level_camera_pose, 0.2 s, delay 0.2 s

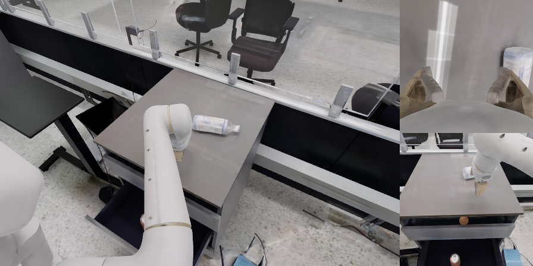R -61 656 519, 8 91 41, 29 -41 86, 96. Camera 735, 0 75 66, 100 0 0
R485664380508591541529459586096

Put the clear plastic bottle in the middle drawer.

R495663393509593536525463589097
